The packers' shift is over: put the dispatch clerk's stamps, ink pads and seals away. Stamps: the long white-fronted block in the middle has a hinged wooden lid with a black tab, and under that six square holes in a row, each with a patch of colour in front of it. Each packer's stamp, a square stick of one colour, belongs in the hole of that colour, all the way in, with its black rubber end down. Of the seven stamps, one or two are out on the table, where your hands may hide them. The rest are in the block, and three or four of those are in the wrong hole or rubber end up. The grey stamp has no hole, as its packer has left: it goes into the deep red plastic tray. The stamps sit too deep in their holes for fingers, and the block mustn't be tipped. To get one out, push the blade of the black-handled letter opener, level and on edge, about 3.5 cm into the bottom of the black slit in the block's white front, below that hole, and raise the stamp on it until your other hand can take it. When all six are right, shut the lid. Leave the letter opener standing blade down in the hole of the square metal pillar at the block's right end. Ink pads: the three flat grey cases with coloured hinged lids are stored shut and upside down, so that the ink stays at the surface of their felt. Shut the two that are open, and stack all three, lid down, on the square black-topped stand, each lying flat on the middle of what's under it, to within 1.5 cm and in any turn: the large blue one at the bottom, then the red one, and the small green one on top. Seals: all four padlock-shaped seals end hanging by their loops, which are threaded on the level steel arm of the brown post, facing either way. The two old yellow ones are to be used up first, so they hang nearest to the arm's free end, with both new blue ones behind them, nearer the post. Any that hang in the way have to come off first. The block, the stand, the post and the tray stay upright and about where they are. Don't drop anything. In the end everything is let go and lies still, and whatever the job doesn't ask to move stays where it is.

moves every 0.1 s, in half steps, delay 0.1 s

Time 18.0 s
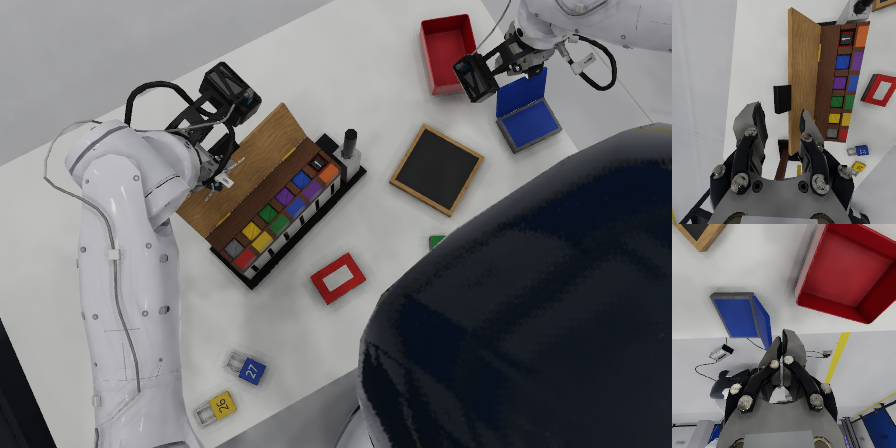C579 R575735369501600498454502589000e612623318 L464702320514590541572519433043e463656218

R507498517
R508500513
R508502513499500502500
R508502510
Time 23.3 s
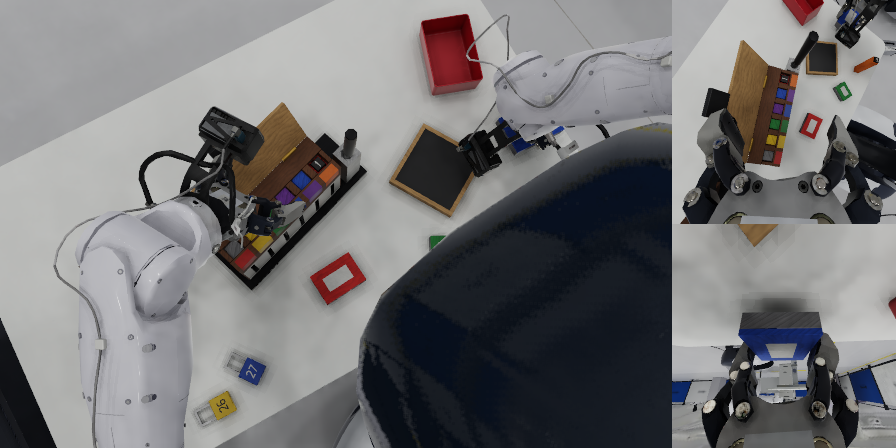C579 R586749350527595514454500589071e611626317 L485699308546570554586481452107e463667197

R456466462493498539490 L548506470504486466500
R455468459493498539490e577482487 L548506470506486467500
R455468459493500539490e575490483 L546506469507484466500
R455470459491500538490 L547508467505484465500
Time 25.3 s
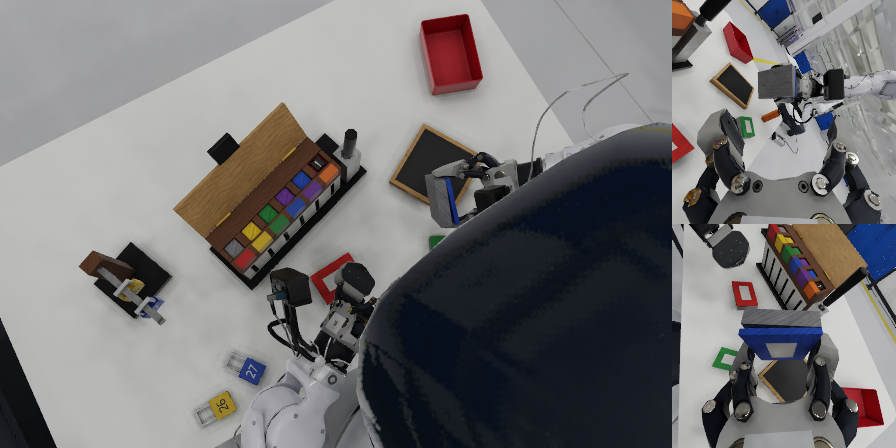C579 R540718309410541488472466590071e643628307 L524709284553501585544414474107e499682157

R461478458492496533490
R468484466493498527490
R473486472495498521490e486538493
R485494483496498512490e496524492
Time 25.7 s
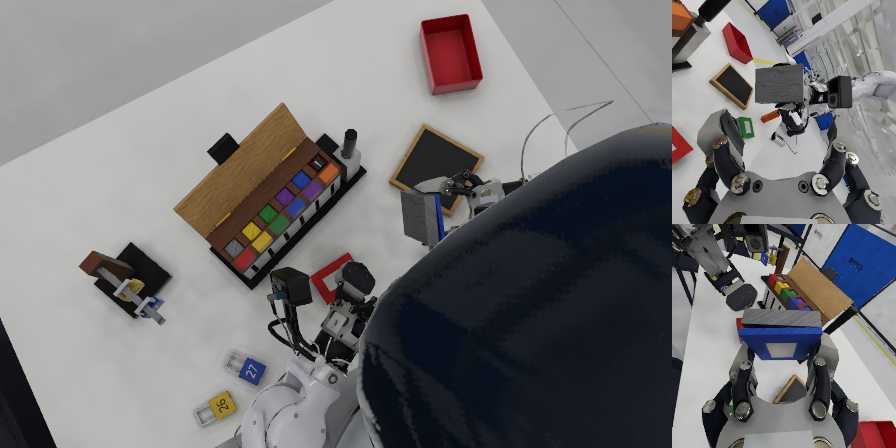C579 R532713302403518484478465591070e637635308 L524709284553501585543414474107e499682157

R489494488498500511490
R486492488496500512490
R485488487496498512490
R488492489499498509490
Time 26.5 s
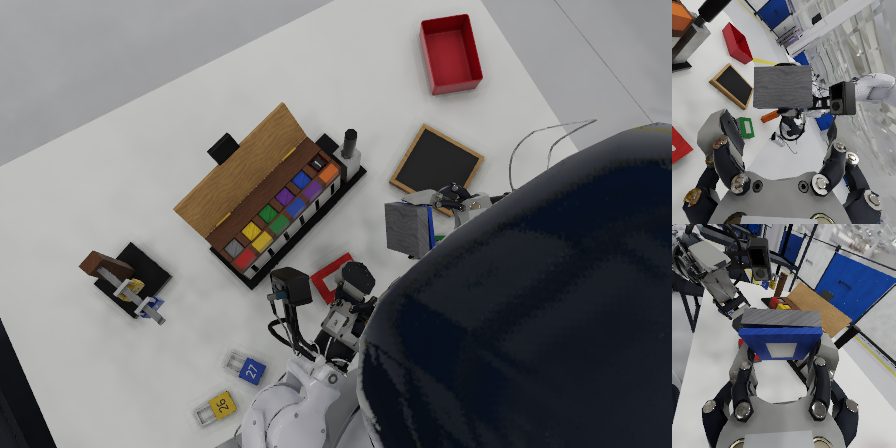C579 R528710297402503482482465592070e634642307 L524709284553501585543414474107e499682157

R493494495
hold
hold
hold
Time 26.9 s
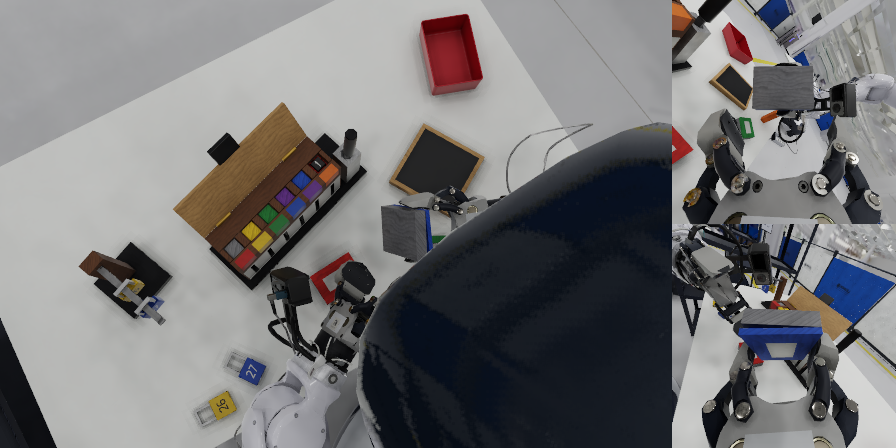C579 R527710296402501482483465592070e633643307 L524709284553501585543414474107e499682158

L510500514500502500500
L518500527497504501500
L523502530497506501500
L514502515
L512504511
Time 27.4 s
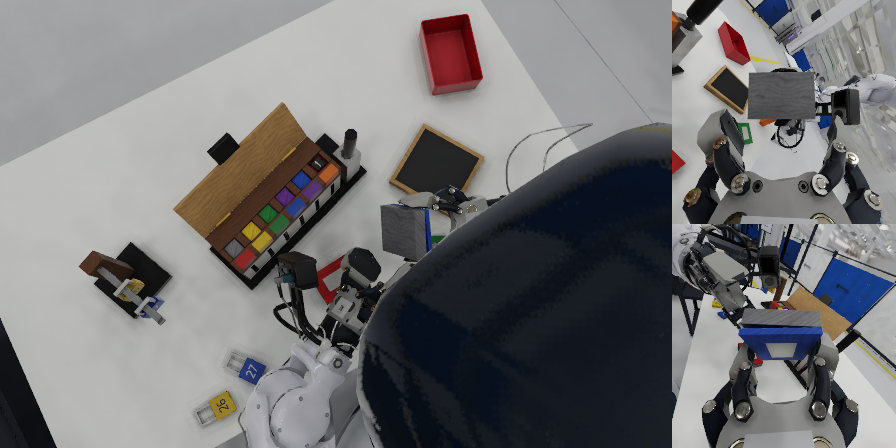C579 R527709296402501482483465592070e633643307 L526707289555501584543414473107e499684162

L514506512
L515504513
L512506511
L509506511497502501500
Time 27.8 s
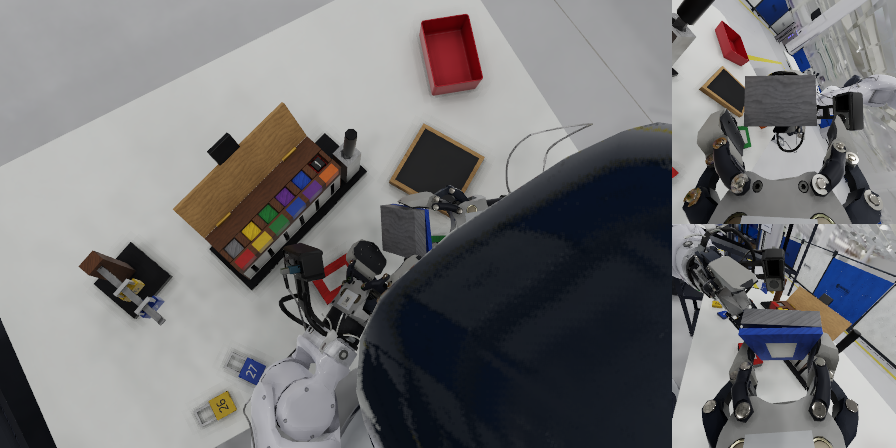C579 R526709296402501482483465592070e633643307 L528708292555501583543414473107e500684165

L509506511
L512504511
L511506505
L506504502498502499460
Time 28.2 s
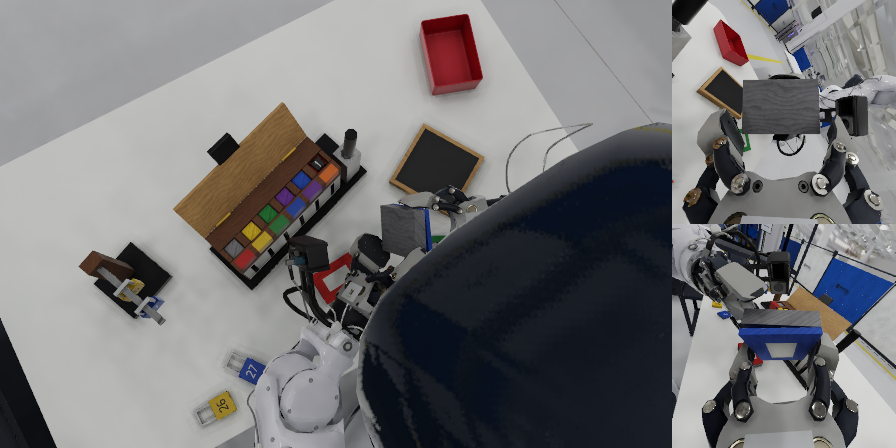C579 R526709296402501482483465592070e633643307 L530708294556502583543414473107e500685167

L503506499498502499460
L503502499500500500460
L504500498500500500460
L504500498500500500460
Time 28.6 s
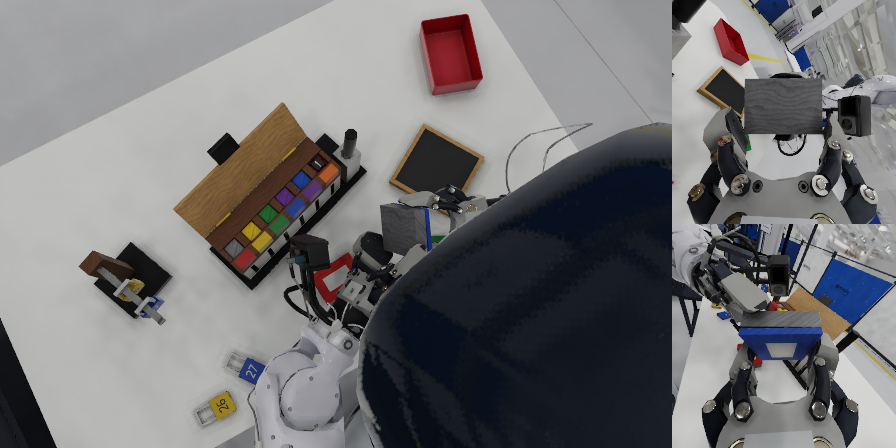C579 R526709296402500482483465592070e633643307 L530708294556502583543414473098e500685167

L503500499500502500460
hold
hold
hold
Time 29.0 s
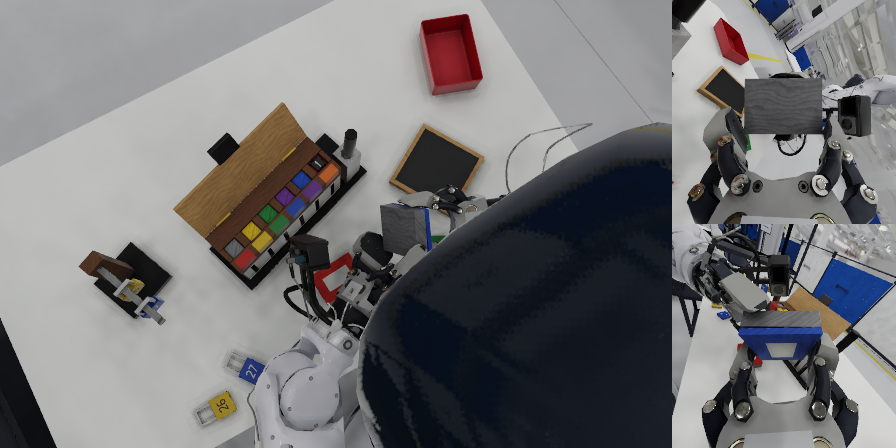C579 R526709296402500482483465592070e633643307 L530708294556503583543414473098e500685167

hold
R500502500500500500517
R500502500500500500517
R500500500500500500514
L494502501
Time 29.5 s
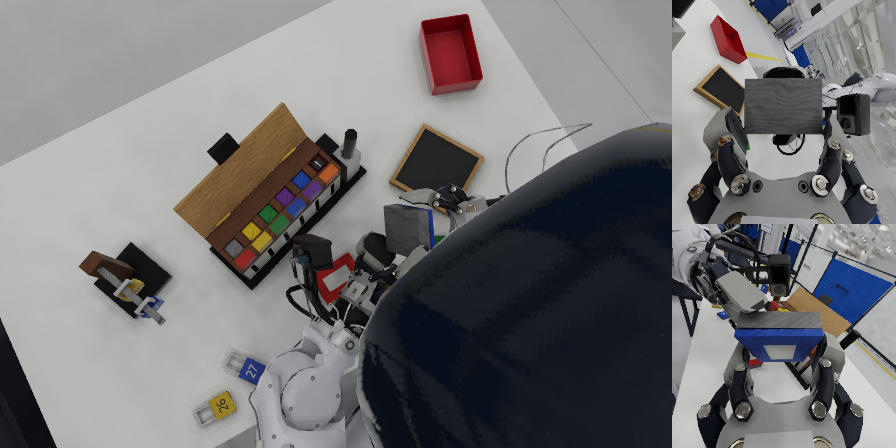C579 R526709296402500482483465592084e633643307 L531708294557502582543414473098e500685167

L494502501
L494500501
hold
R515500503 L497502498
R530500506 L496502495
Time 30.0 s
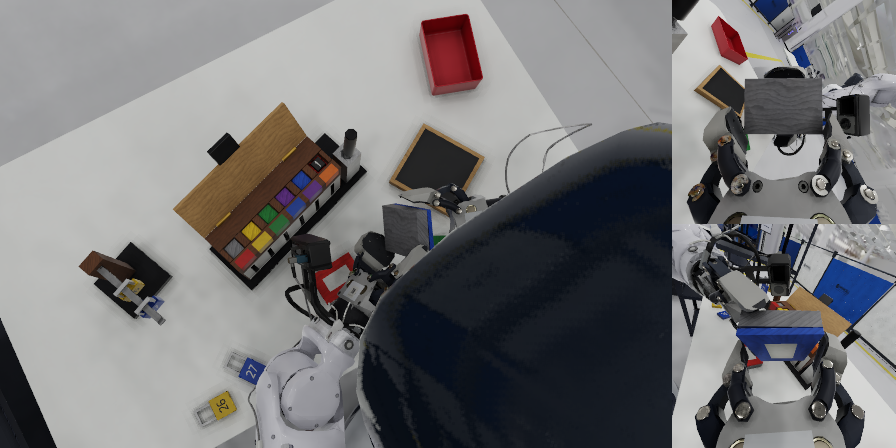C579 R527709296402500482483465592086e633643306 L531708294557502582543414473098e500685168

R537502506 L505516511497500515490
R538502504 L514530529494502530490
R547502513499504494500 L523528540494506533490
R557504523500506490500 L526530540494506533490
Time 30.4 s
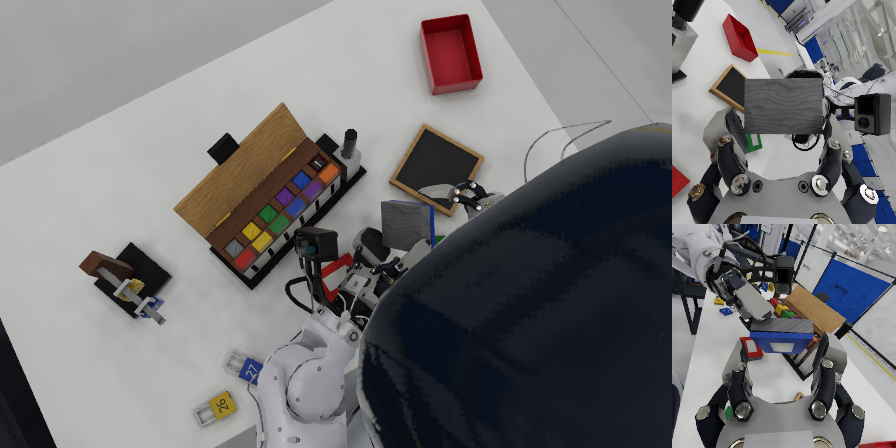C579 R535710298401502483484465592086e638640305 L532714299556515581557422475098e500685171

R561504528501508488500 L525532537493506534490
R562502530502508489500 L525532537494506533490
R561502528502508489500 L524532539496506534490
R560502529504508488500 L526534540495506535490
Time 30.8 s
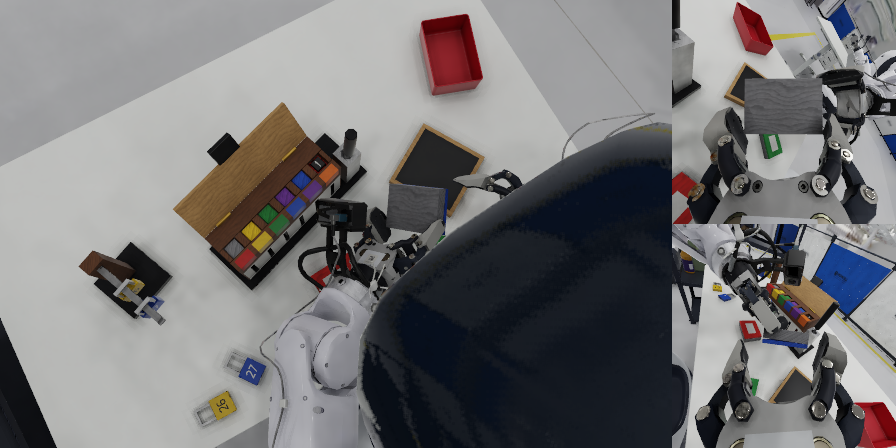C579 R546710303401509488486465593086e645635303 L535721305553531579573436476098e500685179

R560502529501508488500 L527532538493506534490
R559502531501508488500e541474475 L527532538493506534490
R560504529502508489500e540474474 L527534538493506534490
R563504529502510489500 L527534538493506534490
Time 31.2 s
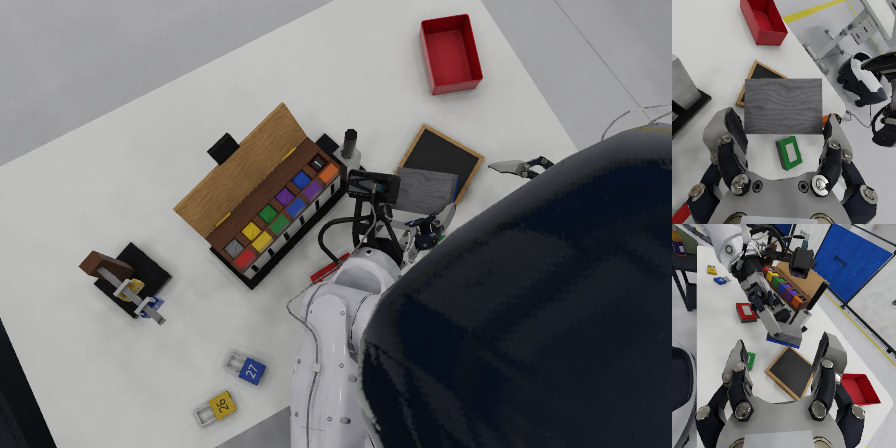C579 R559711309402517493488465593086e653629300 L539729313545548575587456476098e500685189

R562504526501508488500 L525534537493506534490
R561502528501508488500 L525534537493506534490
R560502529502508487500 L525534537493506534490
R560504529504508488500 L525534537495506535490
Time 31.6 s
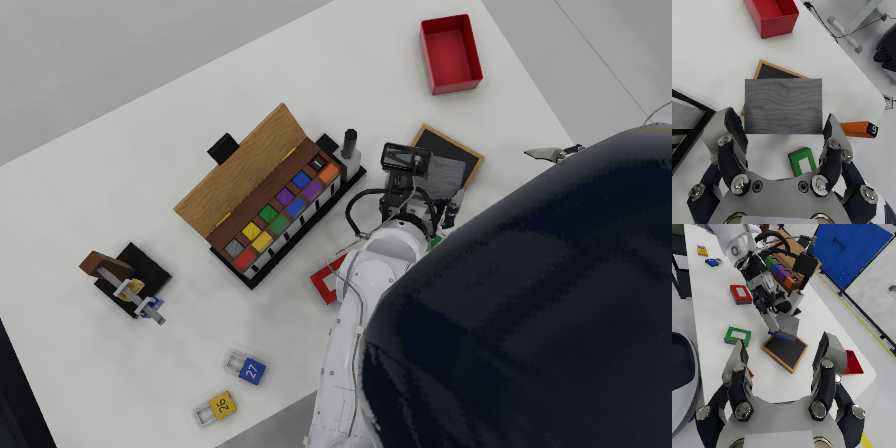C579 R571712314403525499490465593086e659623296 L543736321533562571594478475098e503682202

R560502529502508489500 L524534536495506535490
R561504528501508488500 L524536536493506534490
R562504530502508489500 L514522522495504521490
R562504530504508488500 L507506507498502506490
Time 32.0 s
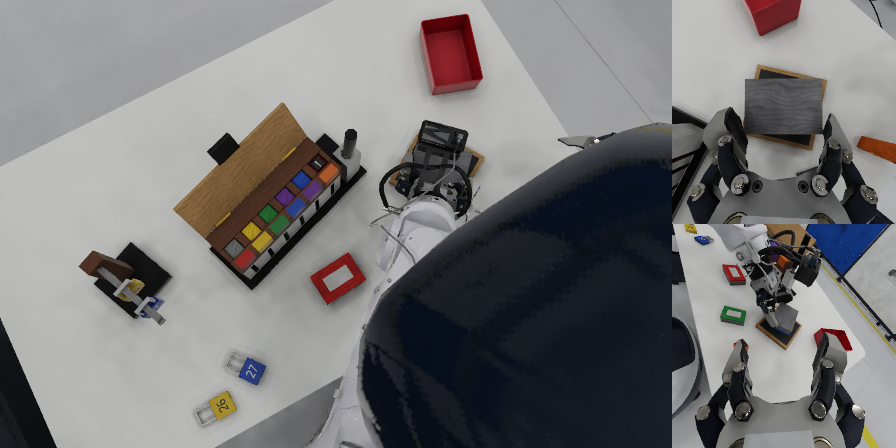C579 R583713320406533505492464593086e663619292 L548743329520571568596499472098e509676214

R538502519503506492500 L498504499
R532500517502506494500
R536502518500506493500
R540502520500506493500
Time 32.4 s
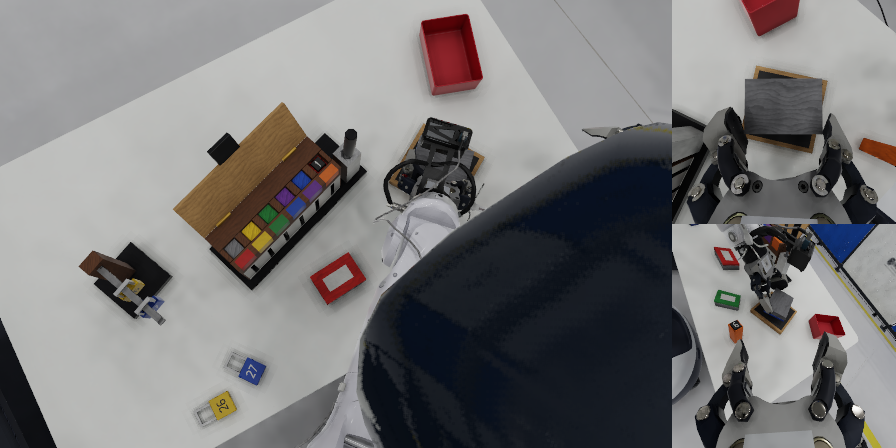C579 R593713324408539510494464593086e665616290 L548743329519572567596501472098e509675216

R523500513 Le487498505
R516500511502502497500 Le485496507
R519500511
R521500512501502496500
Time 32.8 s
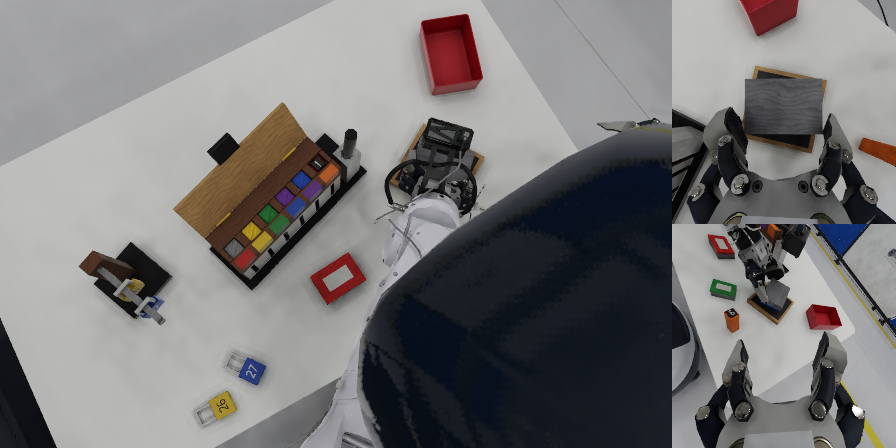C579 R597713326409541511495463593086e666614289 L548744329519572567596501472098e508675216

R516502509
R513500509501502498500
R514500507501502498500
R514500507499502497500
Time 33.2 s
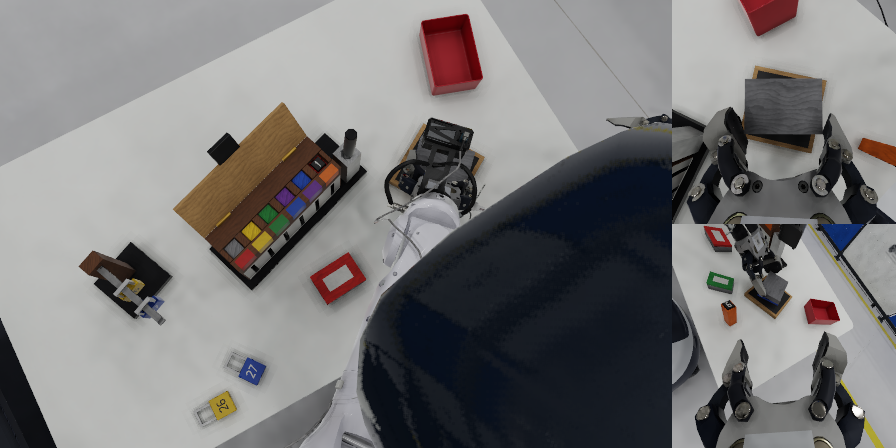C579 R600714328410543513495463593086e666614288 L548743329519572567596501472098e508675217

R513500506499502497500
R507500505
R503500502 Le489496505
Le489498505
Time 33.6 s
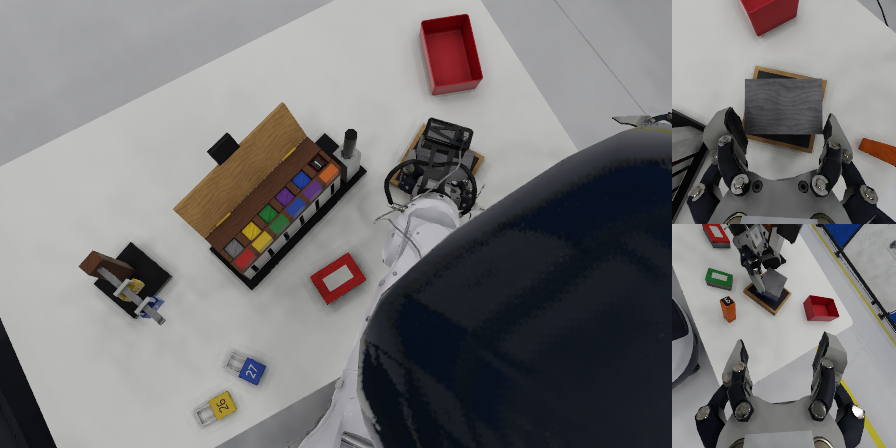C579 R602714328411544513496463593086e667613287 L548743329519572567596500472098e508675217

hold
hold
hold
hold
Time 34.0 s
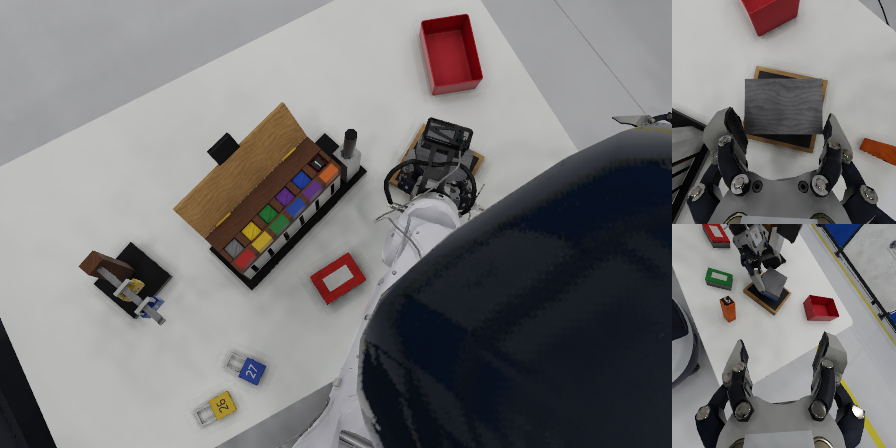C579 R602714328411544513496463593086e667613287 L548743329519571567596501472098e507675217

hold
hold
hold
hold
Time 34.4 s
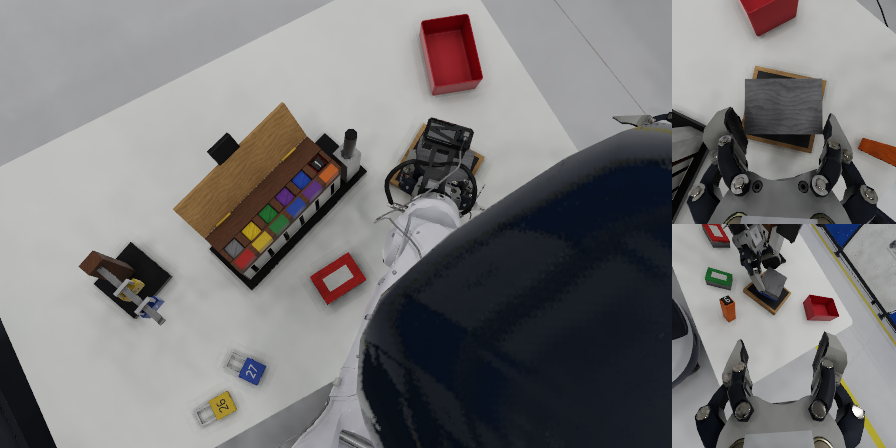C579 R602714328411544513496463593086e667613287 L548743329519572567596501472098e507674217

L497516501
L497534501
L499534497
L501520498
L504508501500498500514
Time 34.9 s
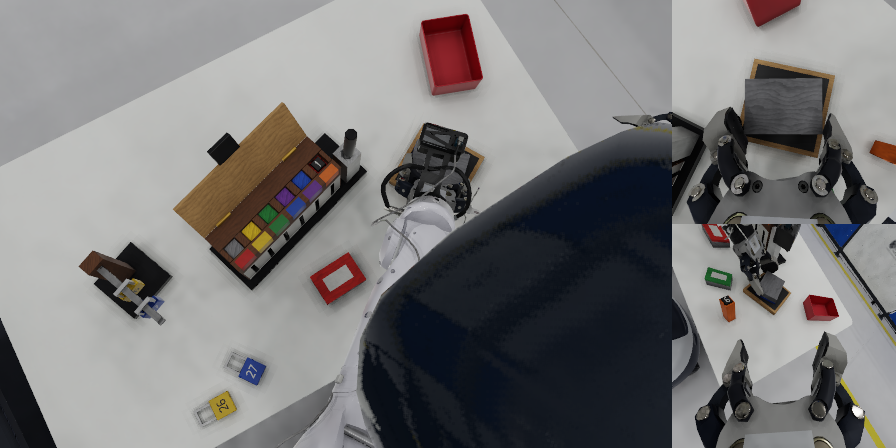C579 R602714328411544513496463593086e667613287 L547748329519571567596501472098e508674219

L504502501500498500511
L504502498498500499509
L502504497
L501502498
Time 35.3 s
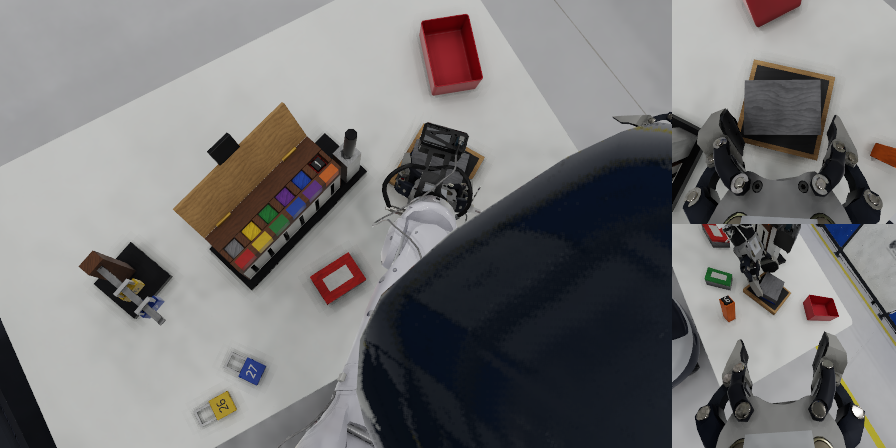C579 R602714328411544513496463593086e667613287 L547749329518571568596501473107e508674218

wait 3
L496474485
L490448472
L476458461498510503472
L467480453495518507472
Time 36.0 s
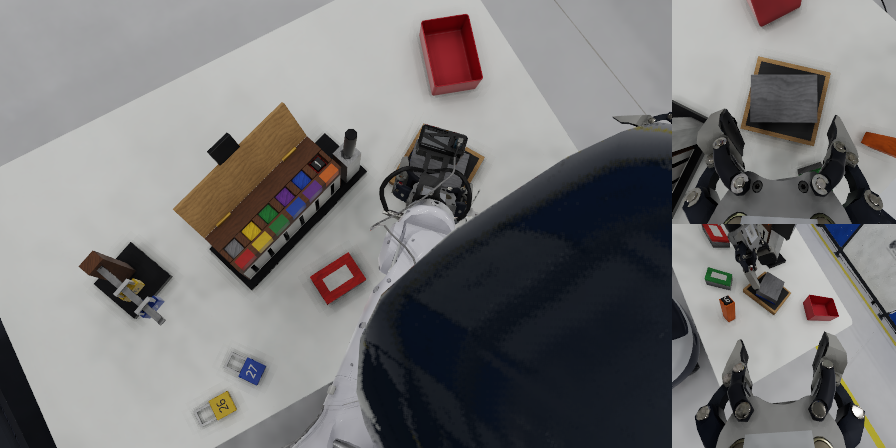C579 R602714328411544513496463593086e667613287 L546743325519573566596501472104e503676214

L454498451493520507478
L455504449491522506492
L451504452492520509500
L451504452492520509500
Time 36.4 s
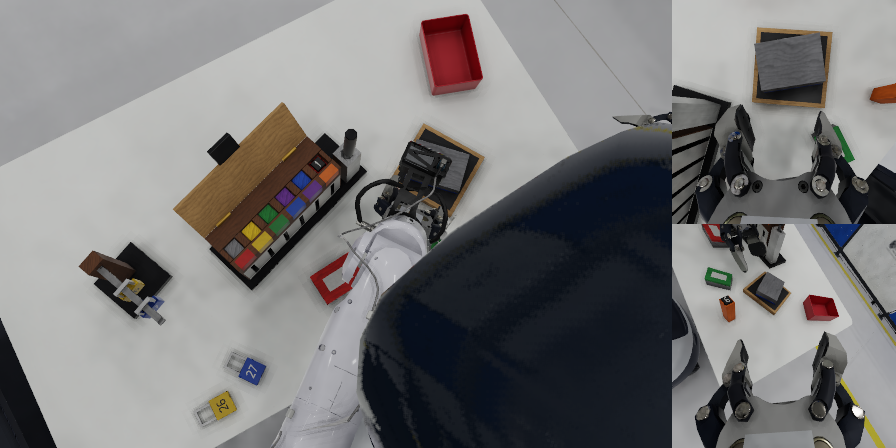C579 R602714328411544513496463593086e667613287 L537743315525578558591503458079e492678207

L454504451493522507500
L450506453492520509500
L451506452492520509500
L452504453492522509500
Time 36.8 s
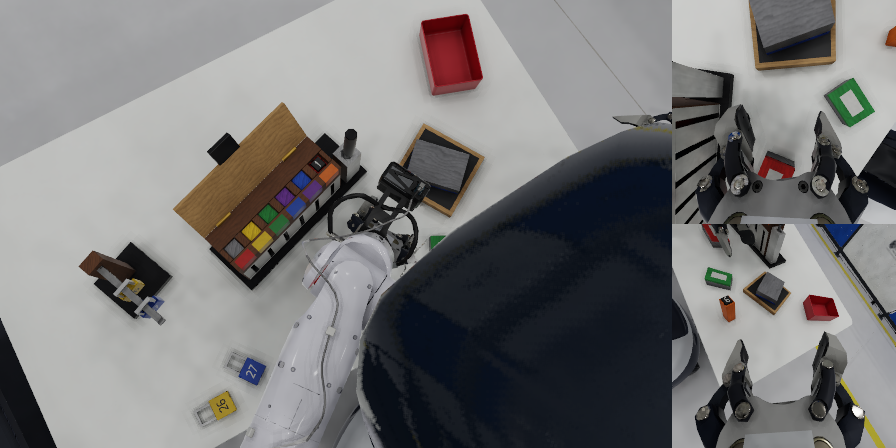C579 R602714328411544513496463593086e667613287 L526744303529583547582504442079e481677201

L451506452490522508500
L451506452490520508500
L449506450492520509500
L452506450492520509500
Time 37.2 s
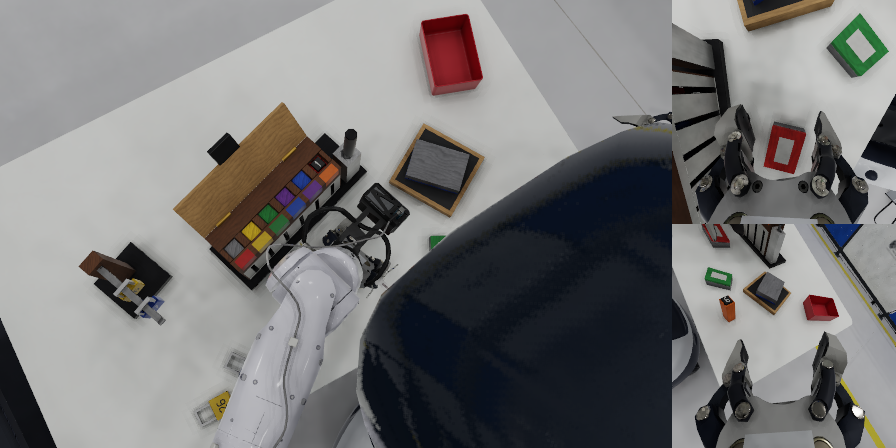C579 R602714328411544513496463593086e667613287 L517746294531587537573503431079e473674198

L454506454492518509500
L463506462493516507500
L470504470494514505500
L483502483496508502500
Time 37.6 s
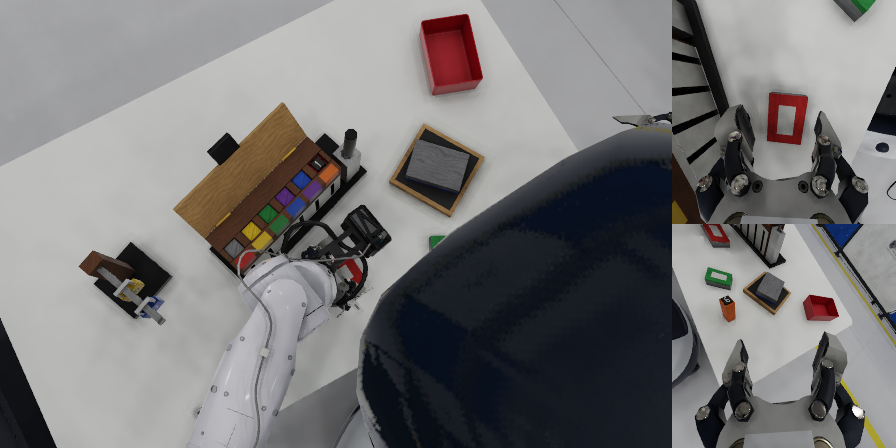C579 R602714328411544513496463593086e667613287 L509747285531591528563503423079e467672195

L486502485496506502500
L484504481496506502500
L481504482498506503500
L487502484498506503500
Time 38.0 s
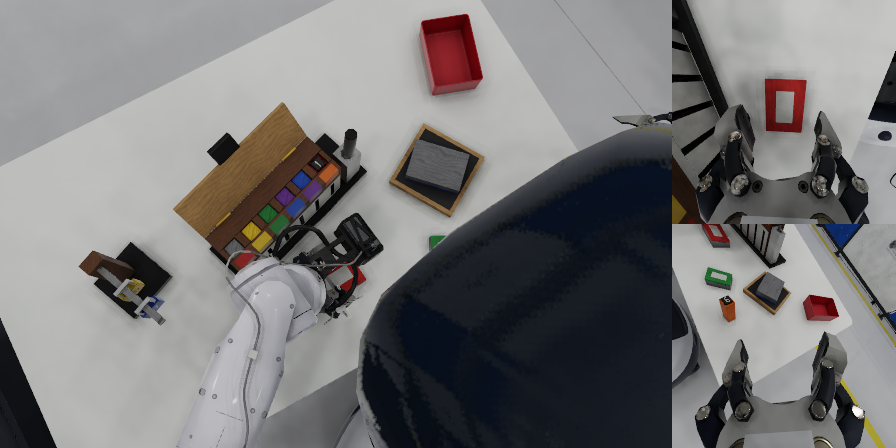C579 R602714328411544513496463593086e667613287 L506747282531592524560501420079e465670194

L492502487498506503500
L489502488
L489502488499504502500
L489502488497506501500
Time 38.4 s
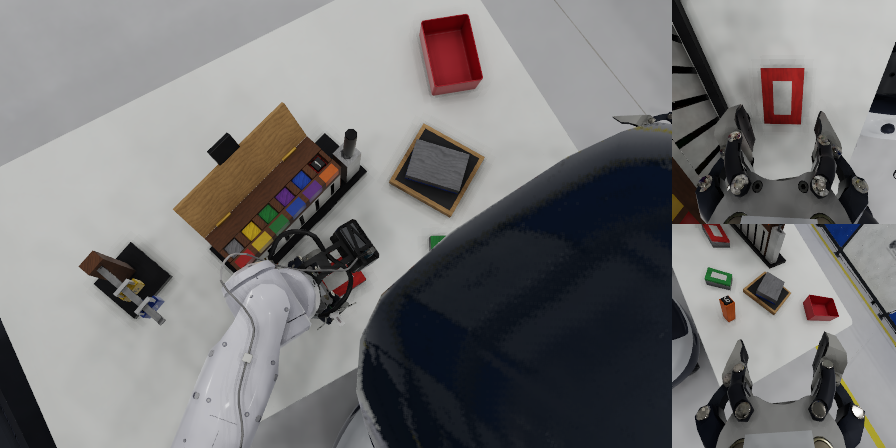C579 R602714328411544513496463593086e667613287 L503747280530593522557501418079e464669193

L496500492
L495502497
L498502496
L498502496
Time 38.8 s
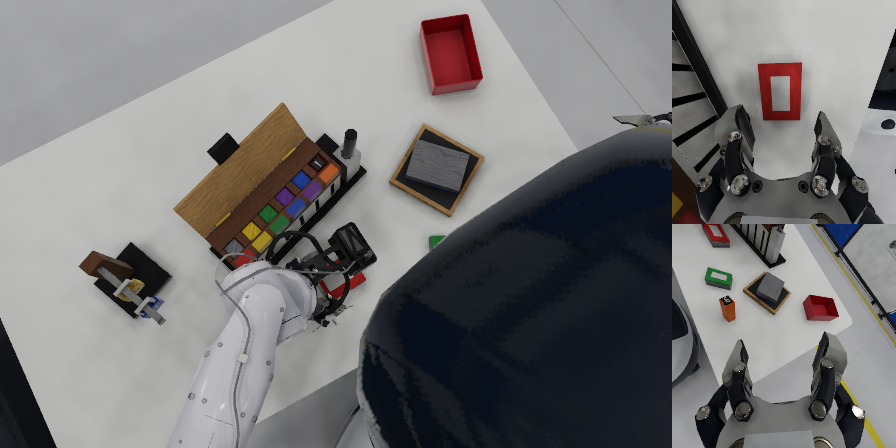C579 R602714328411544513496463593086e667613287 L503747279531593521555501417079e463669193

L498502496
L498502496
hold
hold
hold
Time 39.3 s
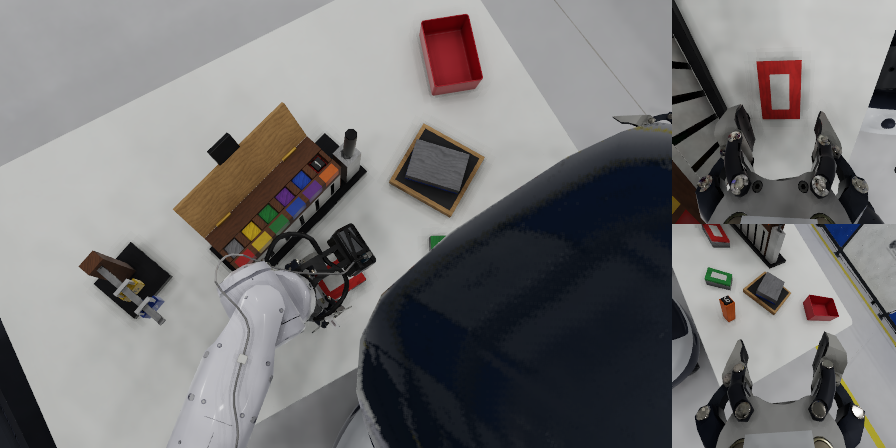C579 R602714328411544513496463593086e667613287 L502748278531593521555500416079e463669193

hold
L504516505
L508530510502498501500
L512538511
L516540509
R477498487486502500492 L509524504497500501460
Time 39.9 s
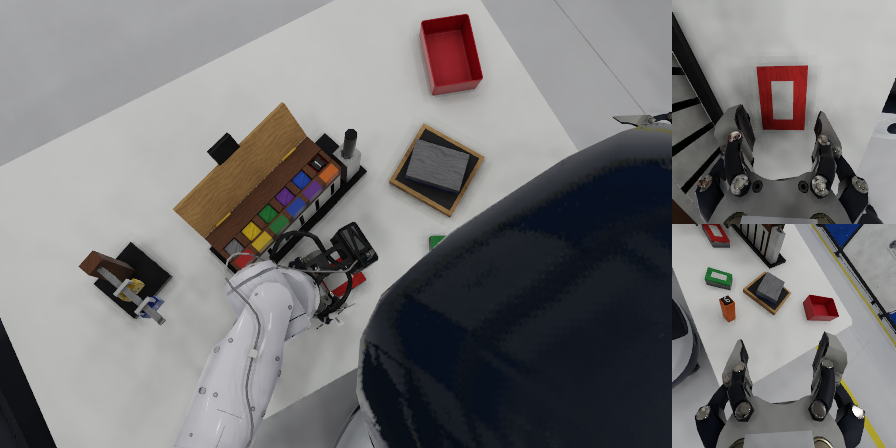C579 R602714328411544513496463593086e667613287 L504753280530593522555502417079e465670195

R452498474471502500492 L506508499497500501460
R435492467468500504495 L500476500507502500460
R435492467468500504500 L498452499514506500460e467480475
R435494465466500503500 L494450498525512503460e458476462
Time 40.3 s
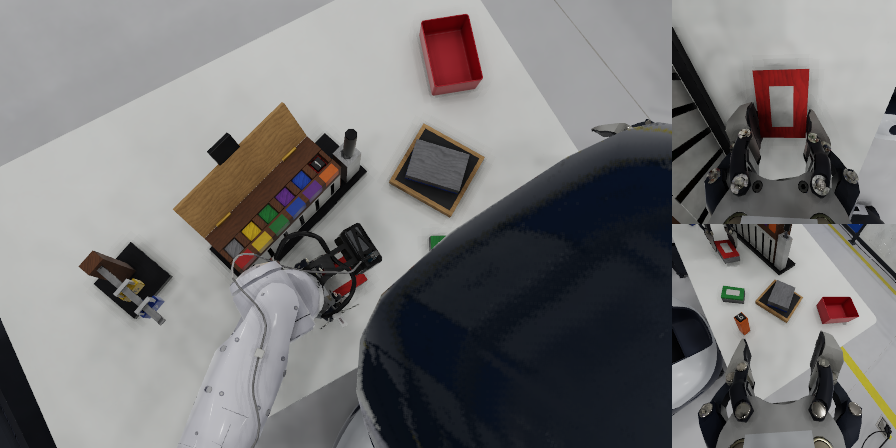C579 R594714323412546506497482598079e667613288 L504752280530593524554504416057e465670194

R432492465466500503500 L494460498534516504460
R432494465466500503500 L496468492535518502490
R433494463465500505500 L497472491532518503490
R436494463464500502500 L494470491534516504490
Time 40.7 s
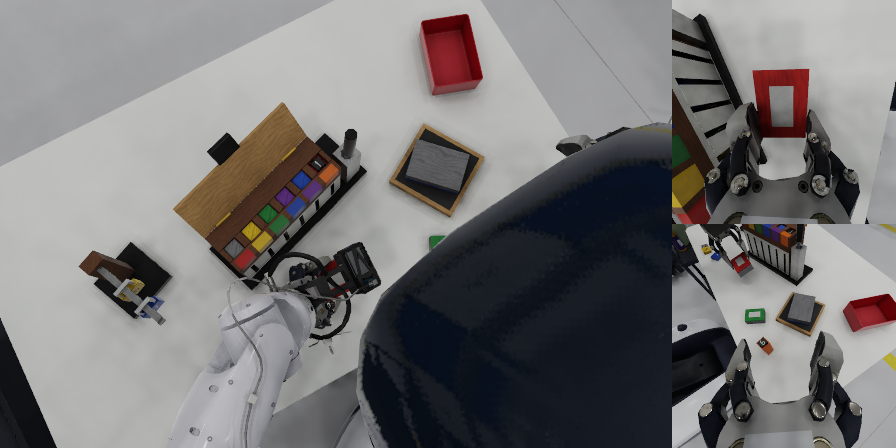C579 R581714317411545495499508600079e665615290 L502744281531585542544526414057e457665185

R436494463464500502500 L497470491535516502490
R433492463466500503500 L495472489532516503490
R433494463466500503500 L495472489532516503490
R434492462466500503500 L494472491534516504490
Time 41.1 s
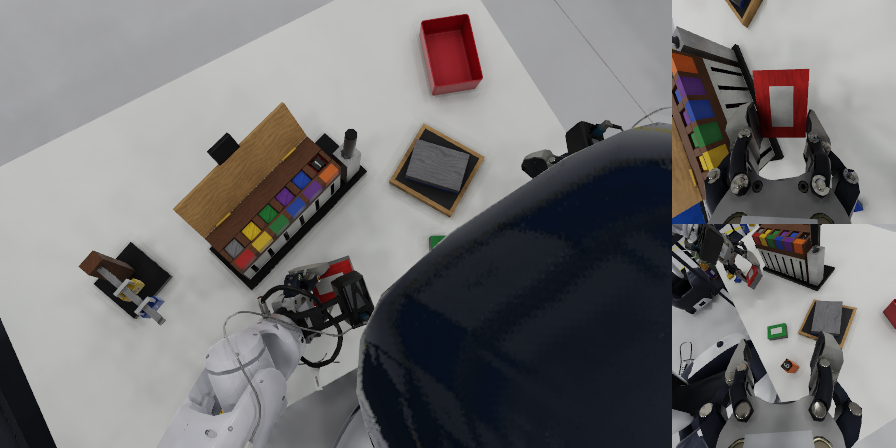C579 R569714310410542485501534594079e661619294 L501737280535573558533549419057e453661176

R434494462466498503500 L495474489532516503490
R434494462465498505500 L497472491532518503490
R436496463466500503500 L493472493534518504490
R438496462466500501500e475536515 L491474492534516504490
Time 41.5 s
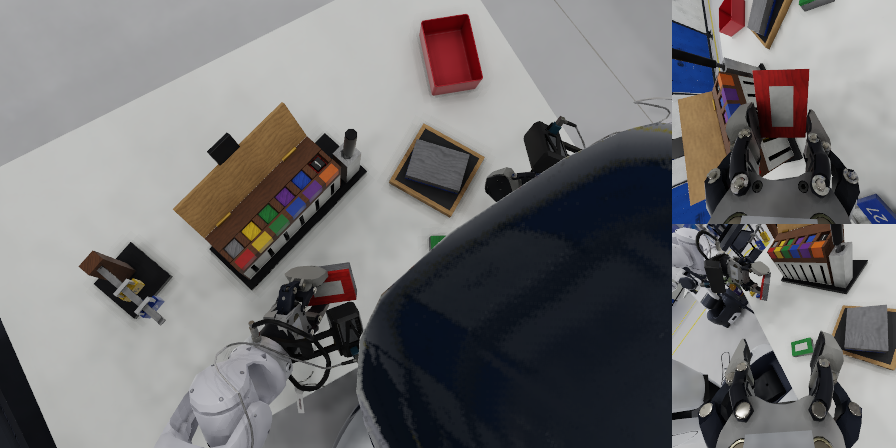C579 R556713302409535476501557582079e656624298 L500730279542557571522569431057e450657170

R438496462464500502500e473540511 L490476490531514504490
R440498461463500504500 L490476490531516504490
R441500459464500502500 L490474490532516503490
R438496462466500503500 L487478491532514503490
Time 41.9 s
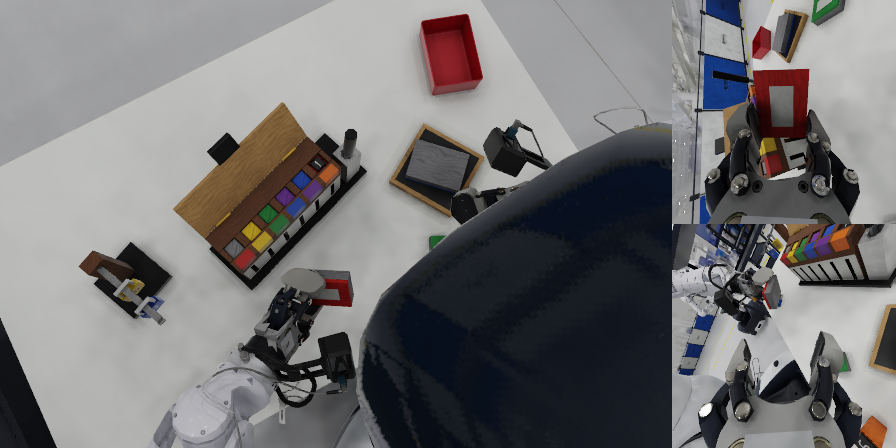C579 R544712295409527469501576564079e650631301 L499723278550539577512585449057e449655167

R440496461464498502500 L488478492534516504490
R438498462466500501500 L490476493533516506490
R438496462467500502500 L490476493533514506490
R440496461464498502500 L492472494534516504490e511516502
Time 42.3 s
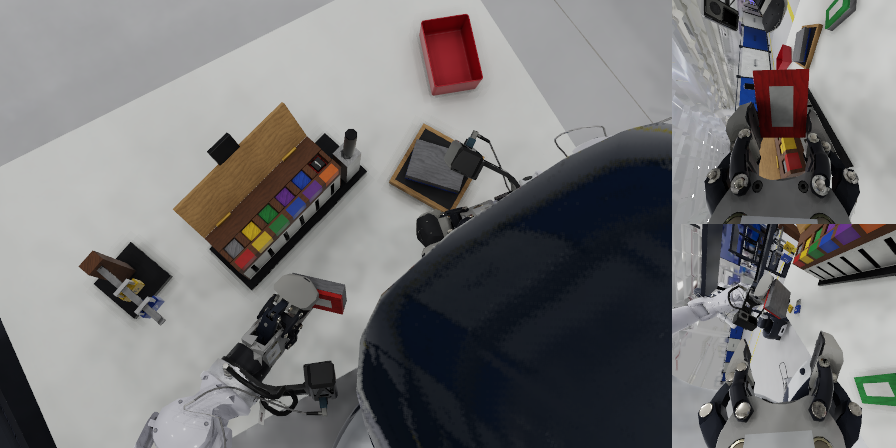C579 R532711288408517465501590543079e641638304 L497717276559521578505596471057e449655166

R440498461464500502500e458548498 L489472498534516504490
R464500475482500502500e478534492 L491484503519506501490
R470500477482500502500 L492488502516506501490
R464500478477500501500 L495480497523510501490
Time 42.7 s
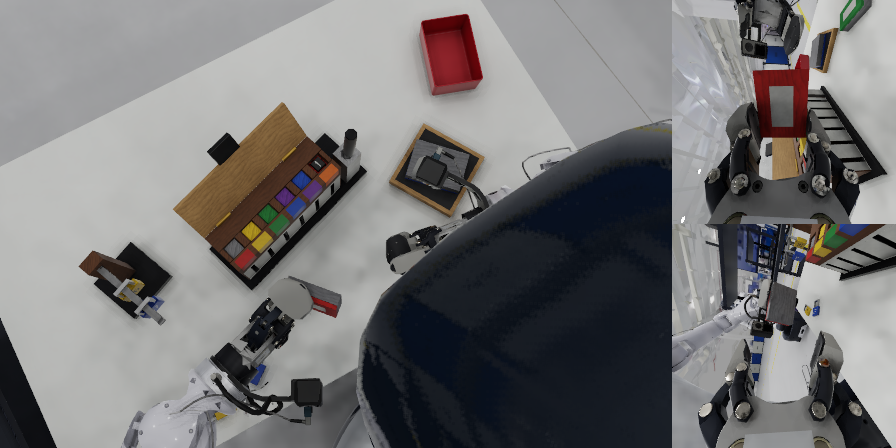C579 R522711282408509463500597524079e634645305 L496713275566507575501599490057e451657167

R460498473479498502500 L492482502520508502490
R478500482488500499500 L495490504511504502490
R483500486490500500500e495520489 L497496505
R480498486487500501500e494522488 L498498503
